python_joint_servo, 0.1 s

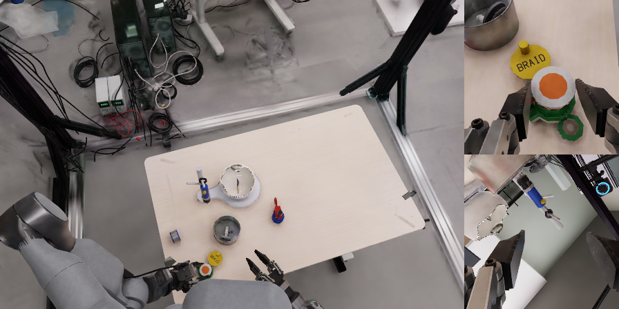R joints -97 49 5 102 -119 -25 36, 283 -65 116, 70 71 9, -59 50 63, 61. L joints -30 -43 142 -127 -56 -23 -34, 237 96 54, 37 -60 -71, -85 -52 0, 41. Camera 35 15 1315, 46 1 -89, 6 -100 2
right.servo_j([-1.700, 0.853, 0.092, 1.779, -2.073, -0.428, 0.625])
right.gripper.move(0.061)
left.servo_j([-0.529, -0.746, 2.471, -2.222, -0.980, -0.393, -0.601])
left.gripper.move(0.041)

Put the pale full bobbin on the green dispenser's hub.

right.servo_j([-1.718, 0.883, 0.128, 1.779, -2.092, -0.400, 0.642])
right.gripper.move(0.062)
left.servo_j([-0.498, -0.751, 2.457, -2.203, -0.973, -0.399, -0.610])
left.gripper.move(0.000)
